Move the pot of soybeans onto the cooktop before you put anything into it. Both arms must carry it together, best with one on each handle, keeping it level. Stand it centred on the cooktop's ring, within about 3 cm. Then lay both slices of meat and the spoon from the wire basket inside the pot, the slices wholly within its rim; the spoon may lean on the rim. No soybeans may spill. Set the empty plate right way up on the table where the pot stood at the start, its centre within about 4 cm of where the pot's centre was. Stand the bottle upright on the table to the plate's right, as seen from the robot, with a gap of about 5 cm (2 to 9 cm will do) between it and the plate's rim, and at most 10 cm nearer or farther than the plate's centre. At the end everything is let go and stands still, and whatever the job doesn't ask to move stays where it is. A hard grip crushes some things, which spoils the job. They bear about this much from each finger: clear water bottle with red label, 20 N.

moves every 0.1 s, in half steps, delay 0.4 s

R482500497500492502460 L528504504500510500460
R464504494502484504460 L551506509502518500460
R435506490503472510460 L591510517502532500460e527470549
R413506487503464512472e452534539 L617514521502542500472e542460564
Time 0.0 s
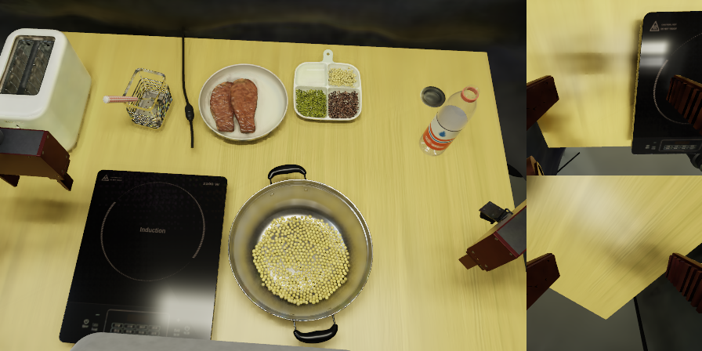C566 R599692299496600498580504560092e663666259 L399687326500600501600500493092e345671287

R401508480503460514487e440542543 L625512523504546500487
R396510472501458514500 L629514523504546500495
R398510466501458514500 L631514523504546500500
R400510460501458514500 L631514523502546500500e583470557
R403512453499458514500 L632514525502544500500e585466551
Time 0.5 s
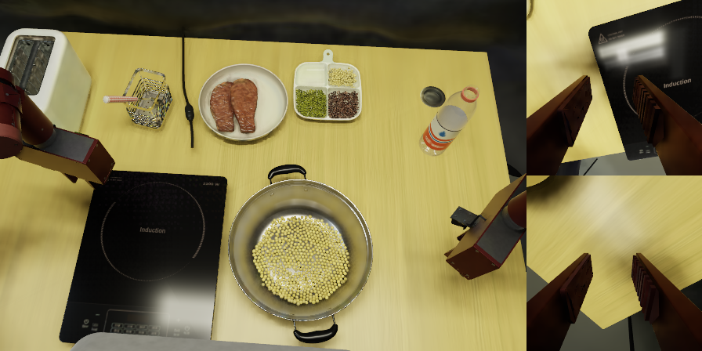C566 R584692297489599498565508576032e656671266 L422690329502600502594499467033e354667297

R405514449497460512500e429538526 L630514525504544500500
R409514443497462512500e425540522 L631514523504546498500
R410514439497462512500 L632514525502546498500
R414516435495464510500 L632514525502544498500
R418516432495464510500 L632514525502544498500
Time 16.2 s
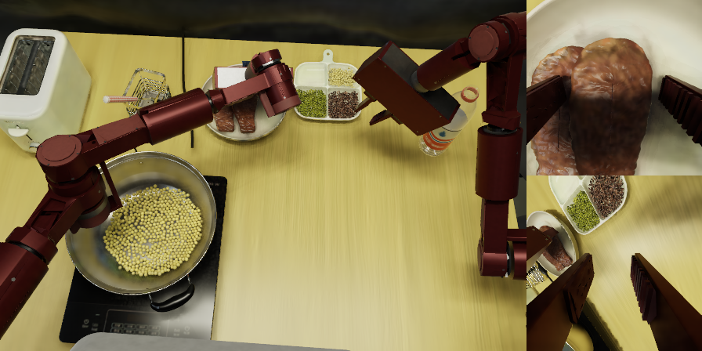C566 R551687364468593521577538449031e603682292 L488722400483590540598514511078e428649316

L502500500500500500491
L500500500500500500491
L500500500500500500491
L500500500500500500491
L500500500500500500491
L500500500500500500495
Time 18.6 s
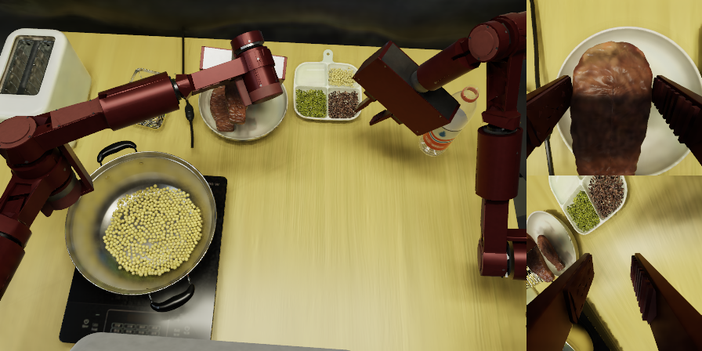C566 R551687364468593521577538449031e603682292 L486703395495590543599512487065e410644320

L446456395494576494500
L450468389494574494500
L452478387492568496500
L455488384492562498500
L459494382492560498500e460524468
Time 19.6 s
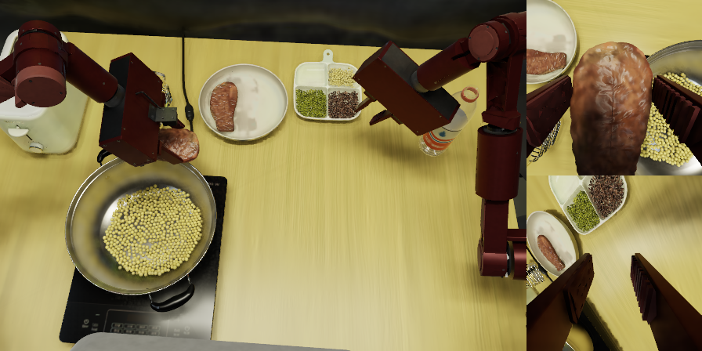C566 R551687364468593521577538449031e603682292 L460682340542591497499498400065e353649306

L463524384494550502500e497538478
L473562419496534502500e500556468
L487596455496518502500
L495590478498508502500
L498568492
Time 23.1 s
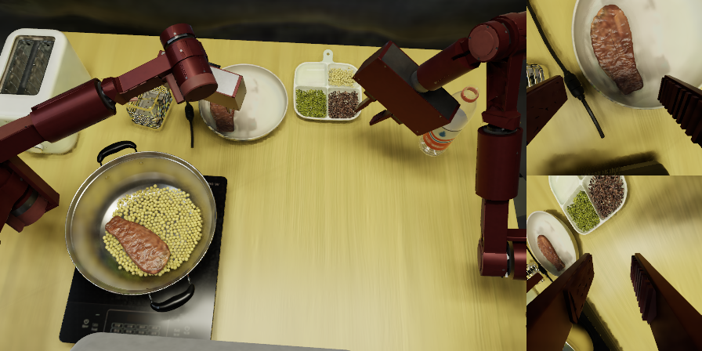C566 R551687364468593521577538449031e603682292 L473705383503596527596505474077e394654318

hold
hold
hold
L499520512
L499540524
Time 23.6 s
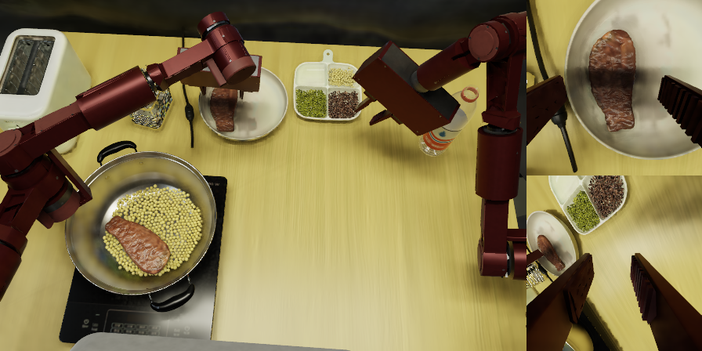C566 R551687364468593521577538449031e603682292 L477709392496596526600506493077e409651319

L499552524
L499556520
L499542512
L498526506
L500512504
L500504500
hold
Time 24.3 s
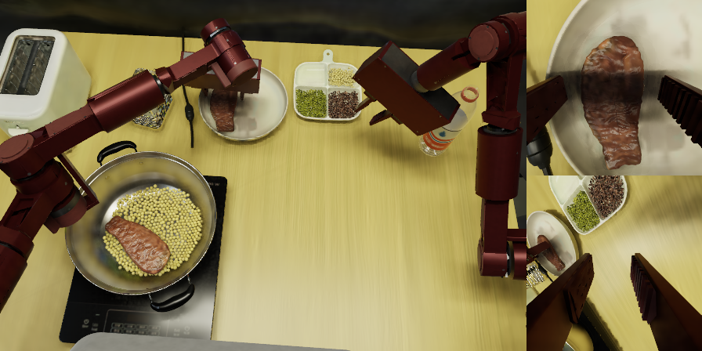C566 R551687364468593521577538449031e603682292 L477719397496596526600506493077e412653318

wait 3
L500504500500500500495
L500510500500500500495
L500508500500500500491
L500502500500500500491
L500500500500500500491
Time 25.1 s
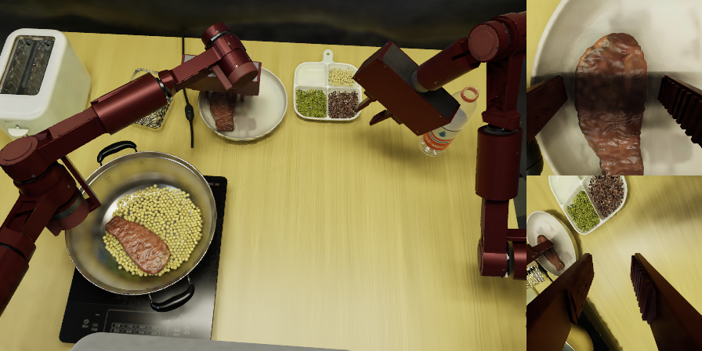C566 R551687364468593521577538449031e603682292 L477722398496596526600506493076e412654317

L500500500500500500491
L500478500500500500491
L500458500500500500491
L500444502500500500495
L500432502500500500495
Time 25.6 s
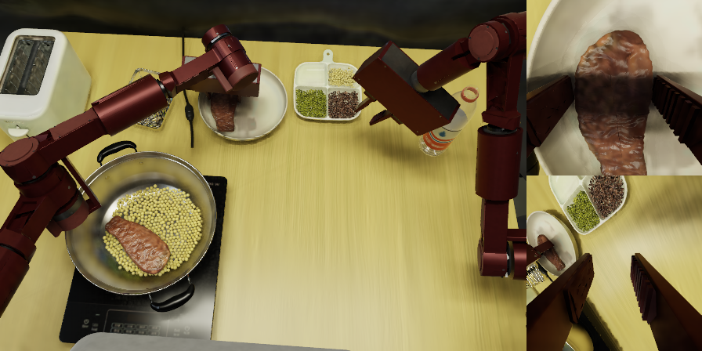C566 R551687364468593521577538449031e603682292 L477723398496596526600506493064e412654317

L500458500500500500495
L500488502500500500506
hold
hold
hold
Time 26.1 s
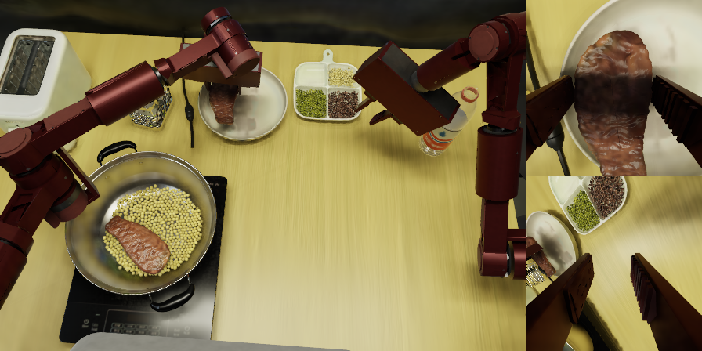C566 R551687364468593521577538449031e603682292 L477712398496596526599507493063e412650319

hold
L493484478500492500500
L484470457498484500500
L470452432496476498500
L461438414496466498500
L457434406496464498500
L459436404496464498500
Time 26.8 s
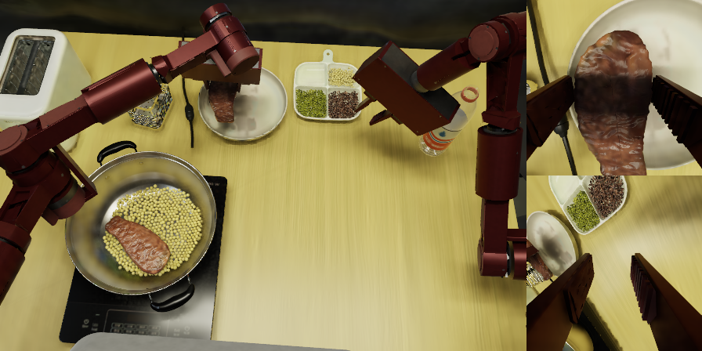C566 R551687364468593521577538449031e603682292 L477708395494596526600507497063e410649319

L456442400496462498500
L456448396496462498500
L456458394496460496500
L454464392496458496500
L454478388496458496500
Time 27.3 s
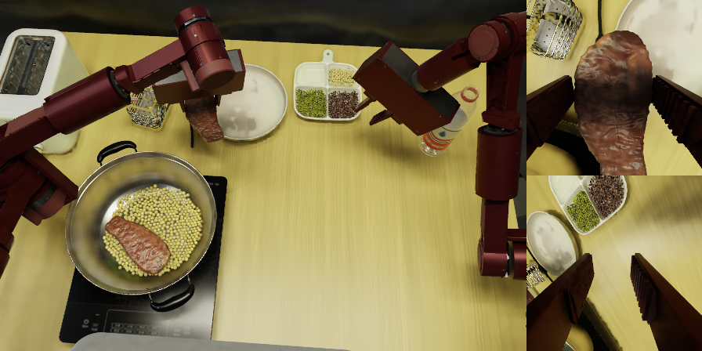C566 R551687364468593521577538449031e603682292 L466692371489597519595505529063e400652319

L454490386498458496500e457522484
L454508386498460494500e447520483
L450516391498460496500
L468560422496472498500
L484596457498486498500e436534464
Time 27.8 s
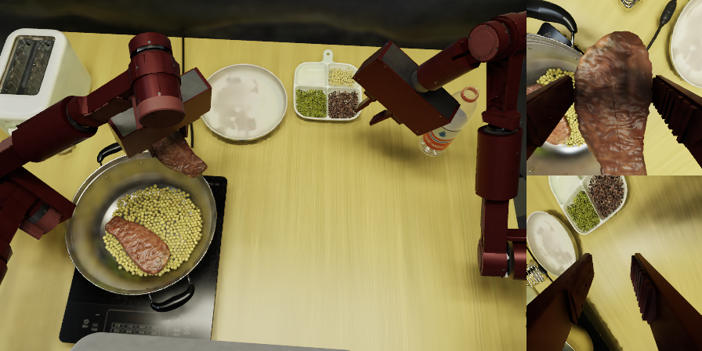C566 R551687364468593521577538449031e603682292 L454683342486598510576504565063e393661315

L491588480498494498500e435506478
L492566496
L498542500
L500528498e482490499
L500512500e486484505
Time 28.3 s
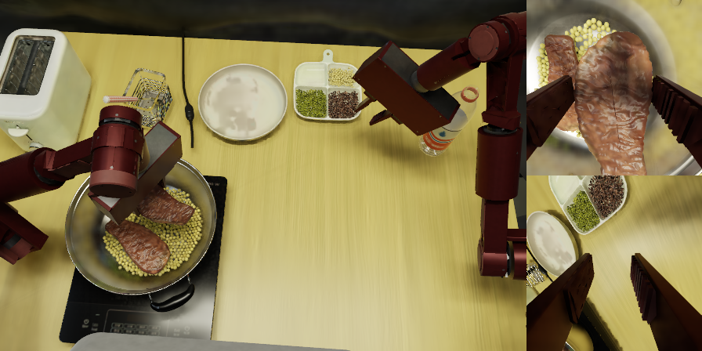C566 R551687364468593521577538449031e603682292 L445697322487599505557504582063e381670308

L496502502
hold
hold
hold
L502498500500500500514
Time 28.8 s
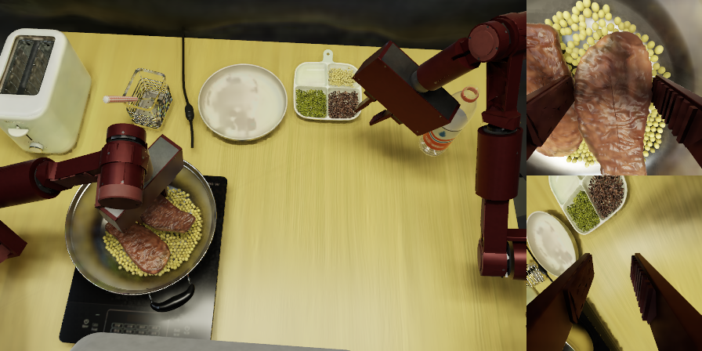C566 R551687364468593521577538449031e603682292 L445706321487599504557504582063e374669306

L502498500500500500511
L500478500
L500458500e501464524
L504422502e508440540
L504394504
L495384526498524496500
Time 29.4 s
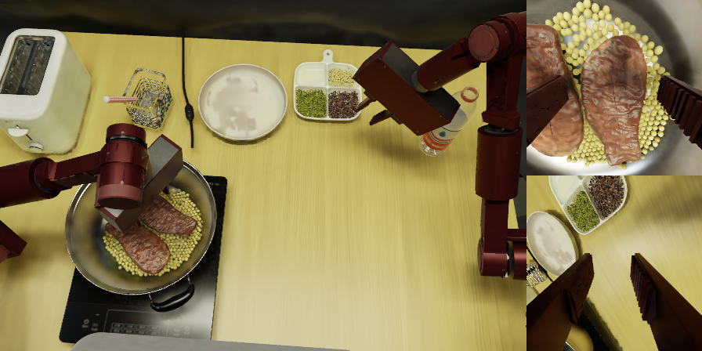C566 R551687364468593521577538449031e603682292 L445705321487599504557504582075e375668307

L487384551495546490500e472400534
L475414584489568487500e443406515
L464444608483588485500
L460474616477594487500
L460492616475596491500
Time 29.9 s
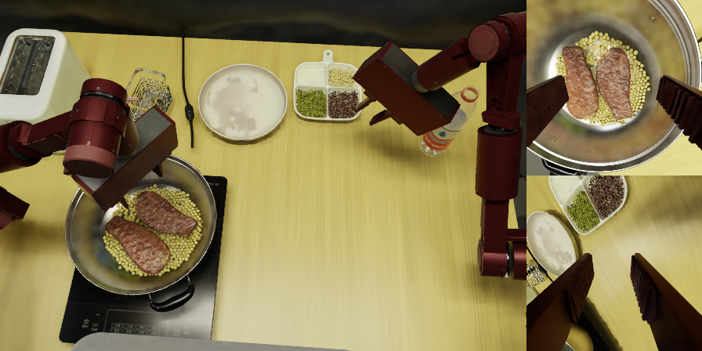C566 R551687364468593521577538449031e603682292 L445682324490599503568504574075e376654314

L457514621474600495500e523448519
L457532623472604500500e548442527
L457546619474600505500e574448530
L458552615476596509500e594456531
L469544588482572509500e585468523
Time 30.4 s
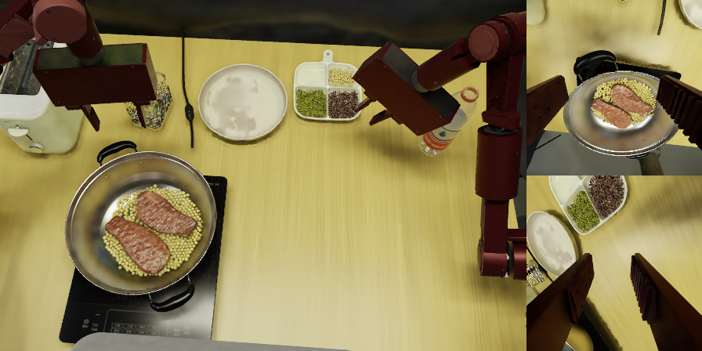C566 R551687364468593521577538449031e603682292 L435673351498599489600502502075e370639317

L480532563488548509500e569478514
L492514529496522504500
L500502506
hold
hold
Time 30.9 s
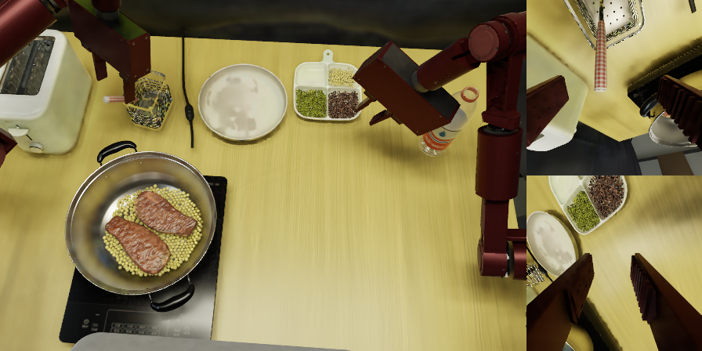C566 R551687364468593521577538449031e603682292 L426684376481596478573499432075e386629323

hold
L490510495500486500466
L479522491500474500466
L481534489500484500485
L487544487500496500495
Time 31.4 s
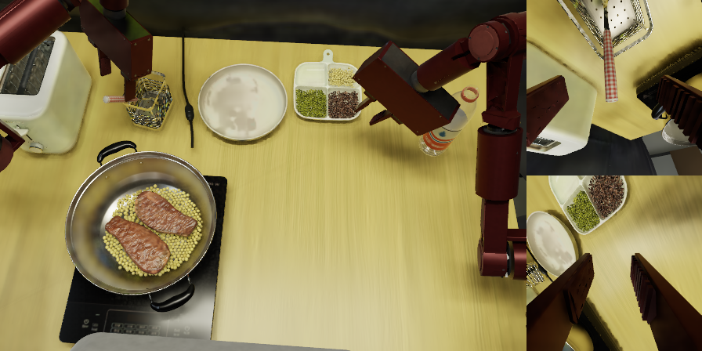C566 R551687364468593521577538449031e603682292 L427685378478595479569500427075e389629324

L491536490
L494524494
L498510498
hold
hold
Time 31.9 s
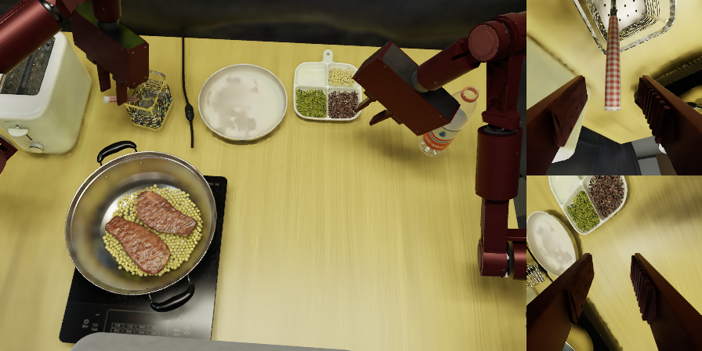C566 R551687364468593521577538449031e603682292 L423692376480595476577500436042e385632322

hold
L500500500500500500460
L500500500500500500460
L500500500500500500481
L500500500500500500488
L500500500500500500488
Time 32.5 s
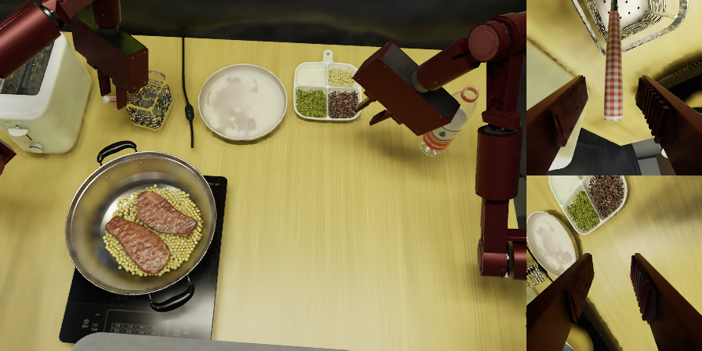C566 R551687364468593521577538449031e603682292 L422693376480595476577500436031e384634322

L500500500500500500488
L498484496
L498468494
L494442492
L489424491
L489412489
L489408487
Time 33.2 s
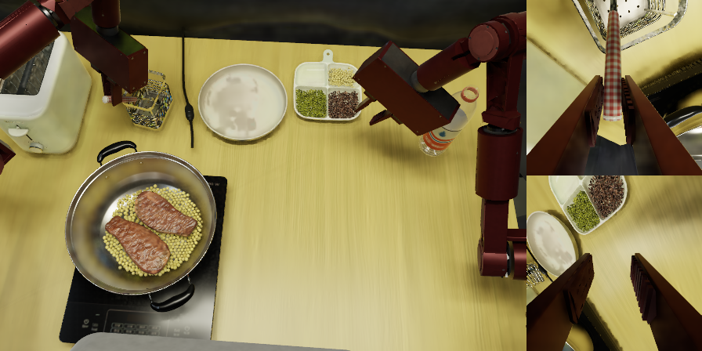C566 R551687364468593521577538449031e603682292 L422692375480595476577500436014e383633322

L489420489
L492436492
L496466496e494466500
L500490500e496478498
hold
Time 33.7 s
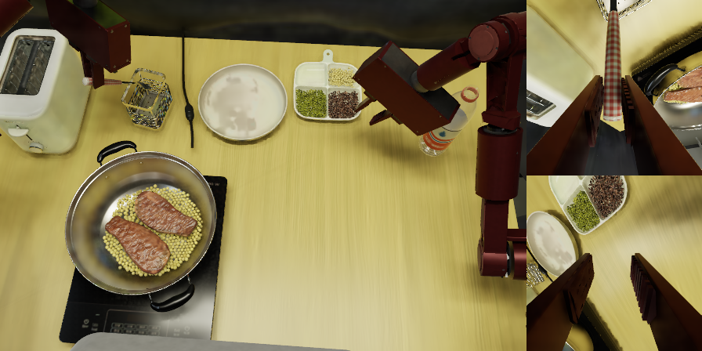C566 R551687364468593521577538449031e603682292 L420672372480595476577500436014e381625322

hold
hold
L521496483506520494490
L544490467511538489490
L573486448517564479490
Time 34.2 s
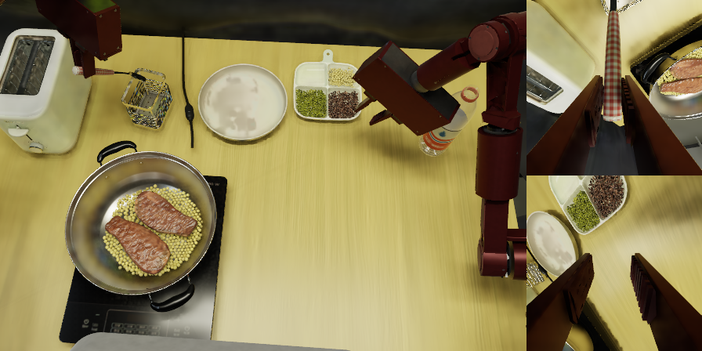C566 R551687364468593521577538449031e603682292 L419665371481595477577500436014e379619322

L594482433518584471490
L588490427514588465490e453522485
L576500426510588463490e453534481
L552514425502588462490
L538526426496588462490
L508546427488586463490
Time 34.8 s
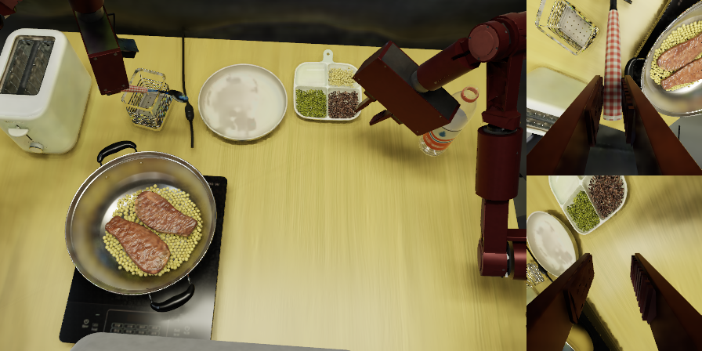C566 R551687364468593521577538449031e603682292 L436662359492600497533500405014e371624320

L486562425482588465490
L466578428476586469490
L456588428472584474490
L465604448477558485490
L480616469486532493490e508572471
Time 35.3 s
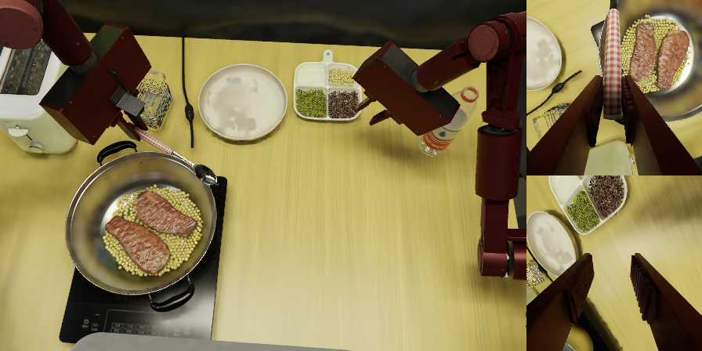C566 R551687364468593521577538449031e603682292 L446669339523596487449500414014e359638313

L491598484492514496490e507560476
L500574494
L500546500
L500528498
L500514498
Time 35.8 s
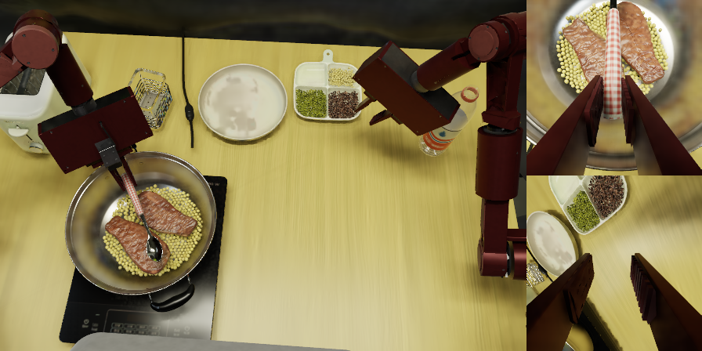C566 R551687364468593521577538449031e603682292 L437694326523587457412500453014e355656304

L500504500
hold
hold
R480512507 L500500500500500500522
R461524514 L500500500500500500522
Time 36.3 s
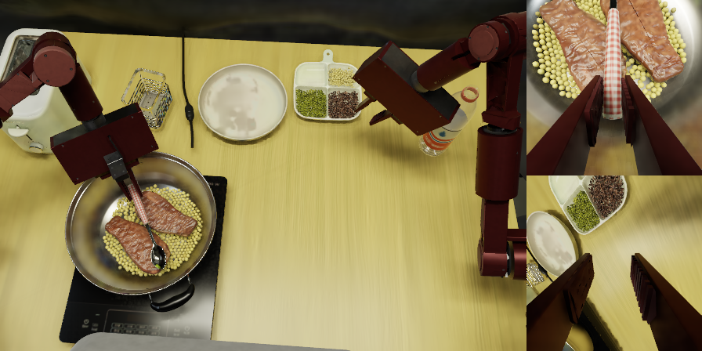C566 R551687364468593521577538449031e602682292 L438702326524587456411500454014e356661301

R429542522 L498480502500500500511
R407554529 L498462504
R398560530 L497432510
R398560532e420504499 L493408514
R404556529e420500499 L487400525
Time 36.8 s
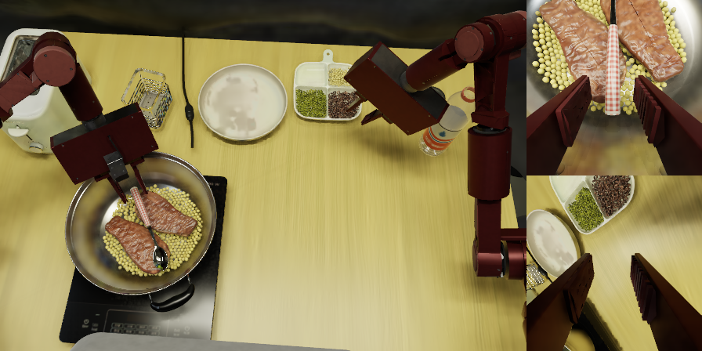C566 R545691367468593521577538449031e599682292 L438702326523587456411500454035e356661302

R409554525 L484402533
R435540520 L488424529
R455526513 L491448521
R476512505 L495474510
R492502502e484498499 L498492504
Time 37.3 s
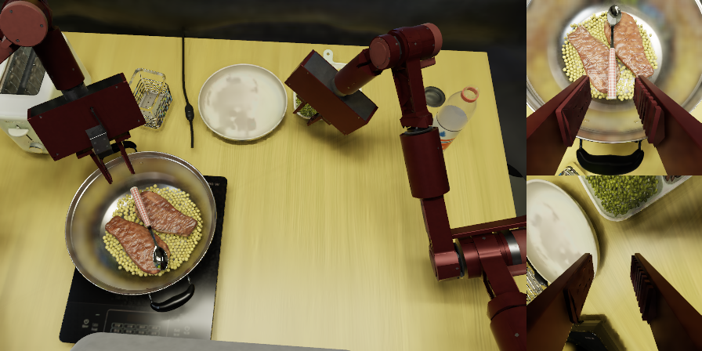C566 R520706375468593521577538448031e582683292 L435682330523586455411500454035e357653307

Re488500497
hold
hold
hold
R492518500
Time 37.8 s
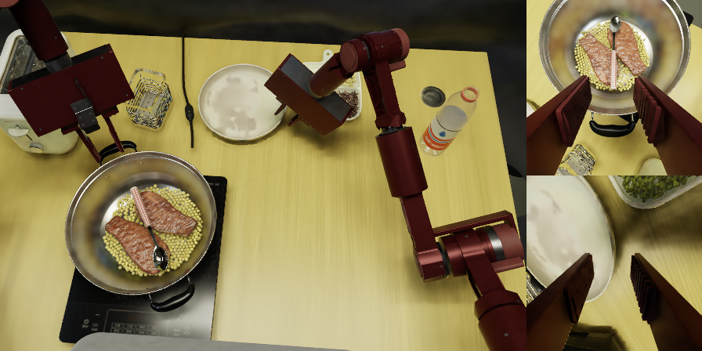C566 R512711378469593521577538449031e576682292 L433673334524587456412500453035e358646310

R484536499
R482544501
R482546507
R488534505
R492522502
R496510502e486500495
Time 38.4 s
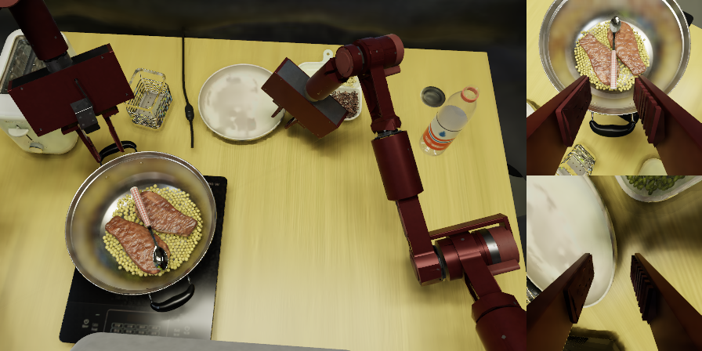C566 R510715378468593521577538448031e575684290 L433673334524587456412500453035e358646310

Re488500497
hold
hold
hold
R500500500500498500469
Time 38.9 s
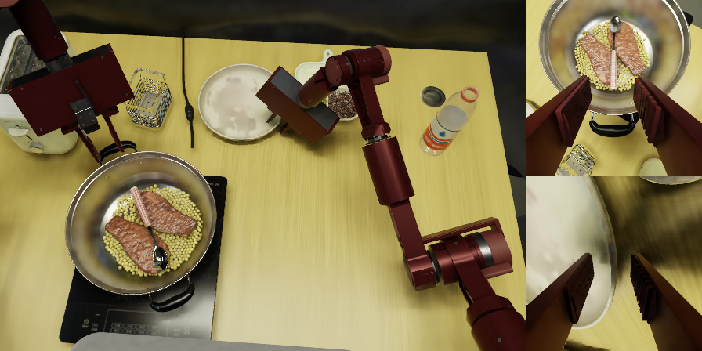C566 R507722379469593521577538449031e572685289 L433673334524587456412500453035e358646310

R500500500500498500469
R500500500500500500490
R500500500500500500493
R500500500500500500493
R500500500500500500493
